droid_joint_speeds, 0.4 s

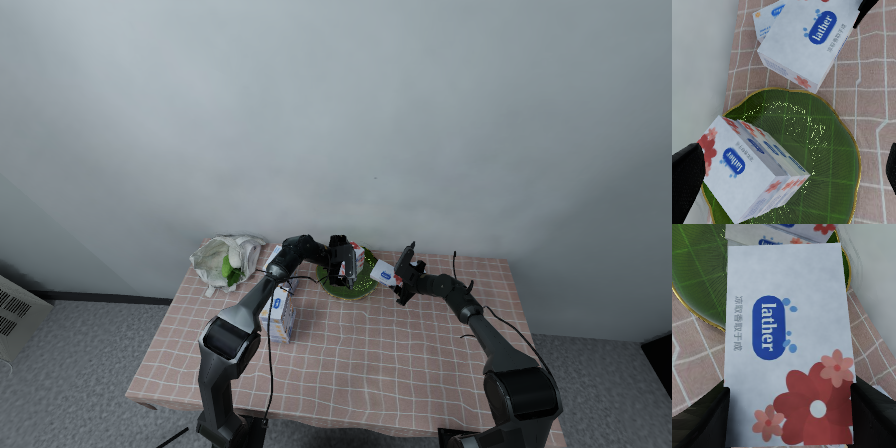R joints 11 96 -66 35 31 -80, 412 -141 168, 50 40 -77, 83 -47 29, 54. L joints -21 111 -99 -36 54 86, 422 17 229, 30 -59 -75, -94 -5 -34, 99. Camera -43 29 962, 65 4 -76, 7 -100 1

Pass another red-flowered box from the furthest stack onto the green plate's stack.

[0.11, 0.00, -0.06, -0.02, 0.09, -0.22, 0.87, -0.07, 0.00, -0.04, -0.03, 0.11, 0.30, 0.00]
